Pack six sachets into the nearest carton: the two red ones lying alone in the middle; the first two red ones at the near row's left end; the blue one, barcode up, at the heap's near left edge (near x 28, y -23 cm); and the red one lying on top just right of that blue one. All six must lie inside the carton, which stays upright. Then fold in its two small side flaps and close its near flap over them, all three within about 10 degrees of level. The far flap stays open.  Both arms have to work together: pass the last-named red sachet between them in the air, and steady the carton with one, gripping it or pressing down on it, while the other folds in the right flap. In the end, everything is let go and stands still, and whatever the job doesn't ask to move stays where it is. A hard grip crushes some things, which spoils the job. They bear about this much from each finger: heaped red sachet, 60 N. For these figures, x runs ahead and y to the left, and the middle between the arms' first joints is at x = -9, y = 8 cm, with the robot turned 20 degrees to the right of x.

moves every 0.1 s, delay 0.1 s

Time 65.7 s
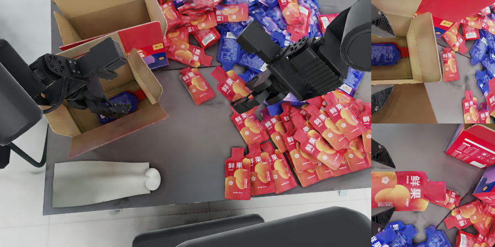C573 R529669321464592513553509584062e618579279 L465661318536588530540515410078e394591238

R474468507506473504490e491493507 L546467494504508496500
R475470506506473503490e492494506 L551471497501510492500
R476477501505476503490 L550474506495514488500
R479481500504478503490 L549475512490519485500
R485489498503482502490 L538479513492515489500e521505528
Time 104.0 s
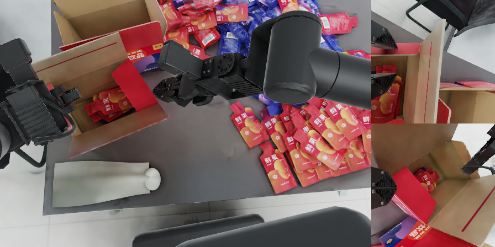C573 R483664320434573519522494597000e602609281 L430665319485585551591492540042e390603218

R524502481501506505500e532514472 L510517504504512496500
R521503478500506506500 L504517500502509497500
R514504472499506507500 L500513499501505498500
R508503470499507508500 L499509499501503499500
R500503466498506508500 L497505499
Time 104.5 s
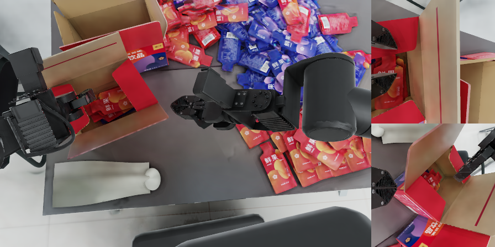C573 R491665308428563530535496594000e616615267 L434671321499582557596485525042e389602216

R496503467499505507500 L497503499
R490502466500504508500 L497492499
R486502465500504508500e500523477 L497483499500500502500
R478502467500503507500e490528481 L488464495501501505500
R470498471500503507500 L481452489501501506500
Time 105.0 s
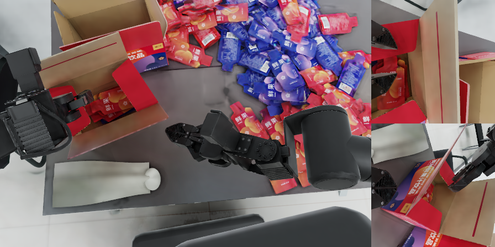C573 R485665294424553536543499590000e617622260 L433666318498583555596487524042e388596212

R472490487499502503500 L466455479501501506500
R476483500 L458466469501502506500
R481468523500500498500 L454478466500501507500
R484463533499500496500 L459485467500500506500
R483463546500501496500 L467489472499500505500
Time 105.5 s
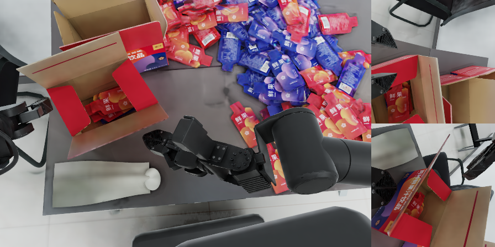C573 R475657296425556535544502590000e604627265 L415649305491582557598495521042e386571198

R481471549500500496500e462491531 L472491476499500504500e512455479
R480484552500500496500e463491526 L482493485e510468486
R479493550499501497500 L486497489500500503500
R482508548498501495500 L495499495
R483518545498500495500 L498499499
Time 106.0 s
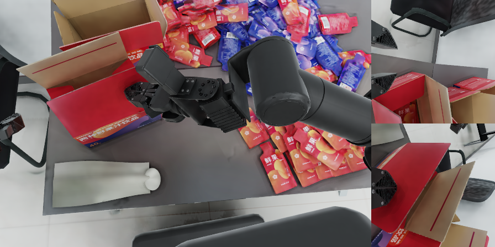C573 R464653322430564533544501590000e586622278 L406647297488582556598500521042e389556190

R486528537498500494500
R489534529498501494500
R492533518498500496500
R495530511498500496500
R498521506499500497500
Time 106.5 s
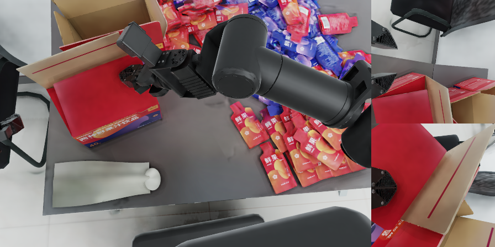C573 R460668333436570531544501590000e577619283 L406647297488582556598500521042e389555190

R498513502
R499506501
R500503499
hold
hold
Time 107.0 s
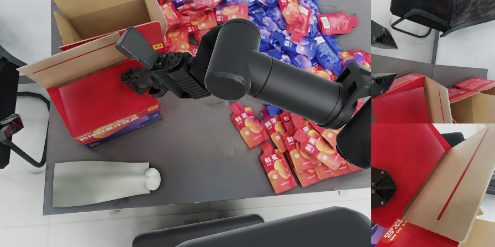C573 R459671334436571531544500590000e576619283 L406647297488582556598500521042e389555190

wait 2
R504491499500500500540
R508482498500501500540
R525467498500503500540
R539458497500503500535
R550465500501503500523
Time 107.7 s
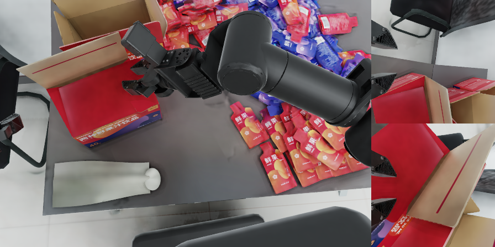C573 R468660331438571532546501589046e582618282 L406647297488582556598500521042e389555190

R554477500501503500513
R549488499501503500505
R540491500501503500500e532501487
R527494499e520501490
R518496500
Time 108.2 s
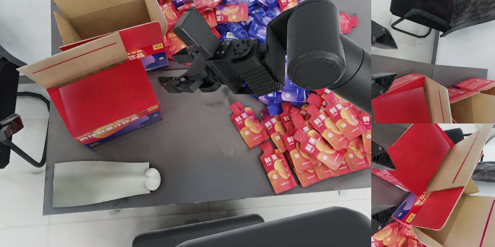C573 R490653331439571535550500587059e599616278 L406647297488582556598500521042e389555190

R508498499
R503499500
hold
hold
hold
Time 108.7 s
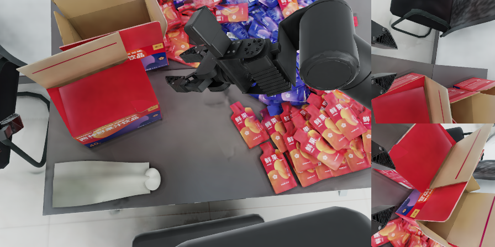C573 R492653331439571535550500587059e601616277 L406647297488582556598500521042e389555190

hold
hold
hold
hold
hold
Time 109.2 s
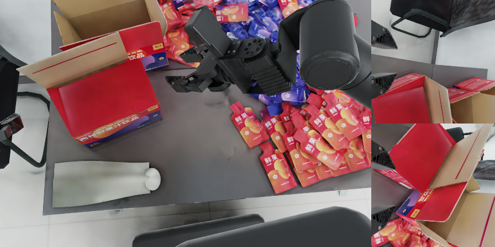C573 R492653331439571535550500587059e601616277 L406647297488582556598500521042e389555190

hold
hold
hold
hold
hold
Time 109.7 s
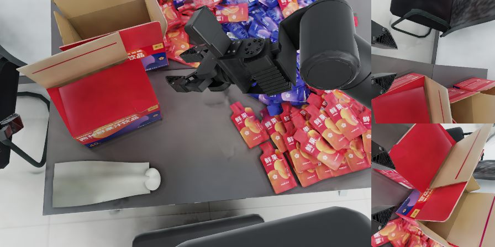C573 R492653331439571535550500587059e601616277 L406647297488582556598500521042e389555190

done
